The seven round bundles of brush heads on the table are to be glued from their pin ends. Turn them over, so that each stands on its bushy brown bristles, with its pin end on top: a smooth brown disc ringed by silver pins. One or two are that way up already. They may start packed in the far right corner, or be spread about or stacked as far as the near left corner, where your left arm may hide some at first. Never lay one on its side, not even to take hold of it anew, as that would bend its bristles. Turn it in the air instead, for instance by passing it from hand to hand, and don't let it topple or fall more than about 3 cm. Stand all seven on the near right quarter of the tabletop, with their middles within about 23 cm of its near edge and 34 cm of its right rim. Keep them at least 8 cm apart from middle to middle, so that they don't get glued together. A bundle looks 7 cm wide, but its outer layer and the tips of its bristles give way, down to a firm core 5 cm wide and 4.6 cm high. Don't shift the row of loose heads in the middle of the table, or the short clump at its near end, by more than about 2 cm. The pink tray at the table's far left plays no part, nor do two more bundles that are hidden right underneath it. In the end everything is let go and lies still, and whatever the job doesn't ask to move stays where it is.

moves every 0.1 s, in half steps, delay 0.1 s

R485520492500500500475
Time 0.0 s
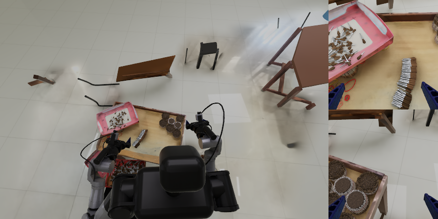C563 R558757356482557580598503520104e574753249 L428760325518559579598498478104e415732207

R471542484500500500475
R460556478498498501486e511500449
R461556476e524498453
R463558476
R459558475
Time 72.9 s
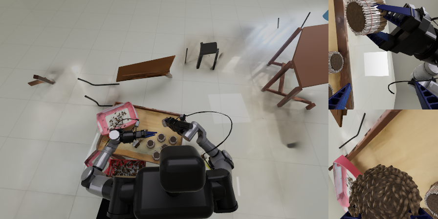C563 R506770353449568553545573449049e590740276 L488760329596516523519403488087e405730255

R490468450482518530490e496528450 L502494507508498475500
R488470450482516530490e491528446 L502492509508498475500
R489472454482516529490 L504490509510498478500
R489482468489508518490 L502494507505500487500
R488484472489508518490 L499500504
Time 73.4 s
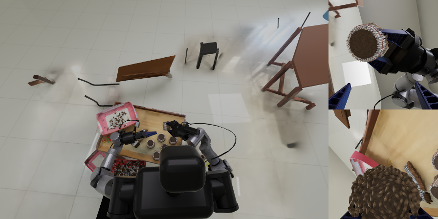C563 R506763343442562552516572433049e590746263 L489757330597493524498402480087e413738255

R488484472488510522490
R487484472488510522490
R488486474490506516490
R487488478493502513490
R488490481496502509490
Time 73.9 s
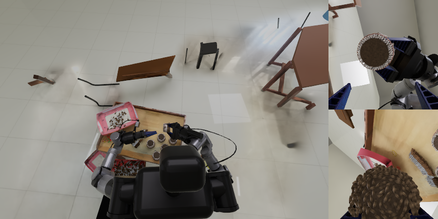C563 R506760339438558553500568427049e589749257 L489757331597493524498402480087e414739256

R488490482496502509490
R486490482496500507490
R486492484496500507490
R486492484496500507490
R487492486496500507490
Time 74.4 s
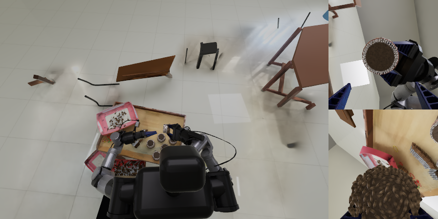C563 R506758337437556554494566425049e588749253 L489757331597493524498402480087e414739256

R488494489
R488496491
R488496491
R488496491
R488498491
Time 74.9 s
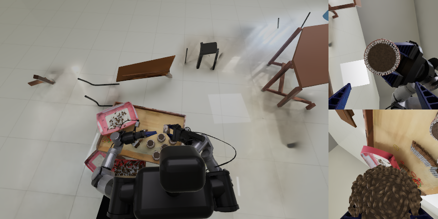C563 R506758336437555554492565424049e588750252 L489757331597493524498402480087e414739256

R491498496
R495500497
hold
hold
hold
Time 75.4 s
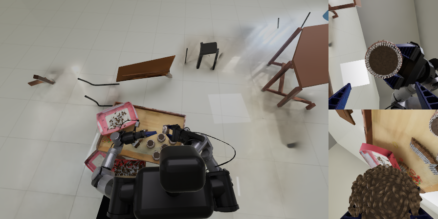C563 R504757335435555553493565424049e588750252 L489757331597493524498402480087e415739258

hold
L527496509500504500500
L551494517501508502500
L565494519501510502500
L564496516501512502500
L561498511499512504487
L556498508499510504487
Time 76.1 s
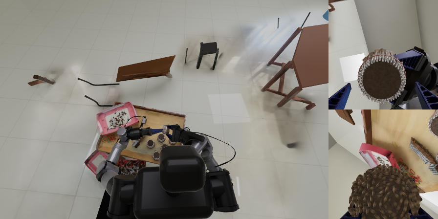C563 R504757335435555553493565424049e588750252 L502756334598494516497402479084e420739264

L532502502500506502460
Re507496506 L510502501500502500463
Re507496506 L500504500500500502476
L500500498500500500491
L500500498500500500491
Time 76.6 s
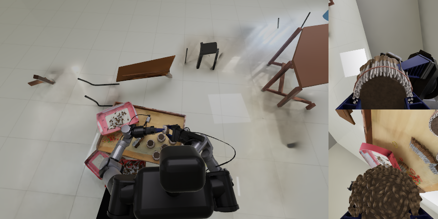C563 R504757335435555553492565424049e589749253 L508756335599495513498402479048e423739268

L500498498500500500491
R500500500500500500540
R500498500500500500540
R500498500500500500529
R500498500500500500509
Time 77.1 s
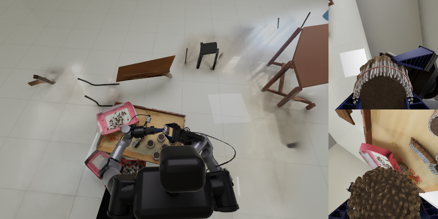C563 R504757335435555553493565424087e590749252 L508755335599495513498402479048e421739268

R518484486 L475504500
R537468470 L451508500501500504490
R553470470 L440520493501498519490
R560480474 L445526482501498529490
R566496484 L454530472501498535490
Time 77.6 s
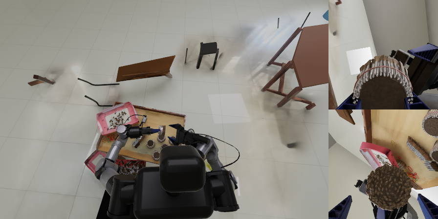C563 R512753330435555552493564424087e595747249 L499758334599504513506402479048e416736266

R568506491 L459532467503498538490e444470459
R565516496 L462532463503498538490e448466460
R562522499 L461530467503498538490
R553522503 L461532465503498538490
R546520506e508492475 L464534462503498538490
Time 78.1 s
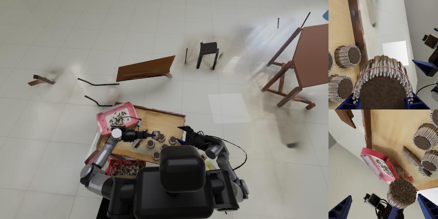C563 R528756328435555553493565424087e606741238 L486767325590540517543412479048e401724257

R536518505e503496480 L465534460501500537490
R530516504 L464532462501500537490
R526512503 L464532464503498538490
R524512504 L466532463503500538490
R520510503 L467534461501500537490
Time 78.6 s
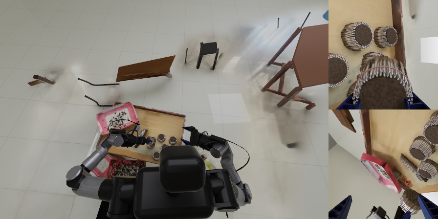C563 R535759329435555553493565424087e607739234 L477776317573566519569430479048e393711253

R516508502 L466532464503500538490
R514506502 L468534465503500538490e494484499
R512506503 L472534466503500538490e500502500
R510504502 L473538466501500535490
R510504502 L477540469501500535490
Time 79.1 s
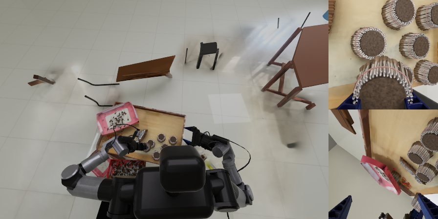C563 R538761329435555553493565424087e608738233 L467786309544587521589459481048e391706254

R510504502 L478546474501500537490
R510504501 L484546475501500535490
R510502501 L486552480501500535490
R510504502 L489558485501500535490
R506502501 L498560491500500523490
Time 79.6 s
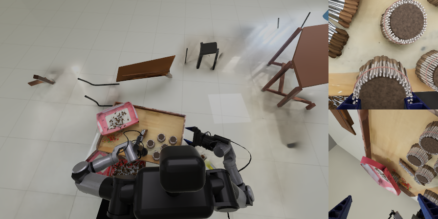C563 R540762329435555553493565424087e609738232 L460798303512597523598492482048e396717258

L501560494499500510490
L499548498
L500534498e513524489
L500516502
L500506500
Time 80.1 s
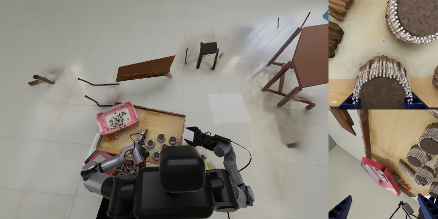C563 R541763329436555553493564424087e609738232 L460810302504597522598500482048e402726258

L501500502502500500529
L501500502502500500529
L504500499500500500520
L502498499
L500470494
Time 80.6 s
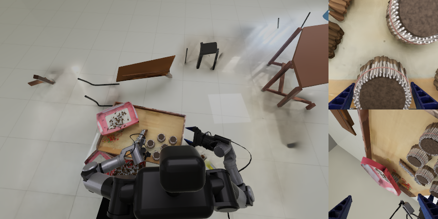C563 R541762329435555553493564424087e609737232 L460810302504597523598500482075e402726258

L499442489
L497428503
L498426514
L497432522
L498438532
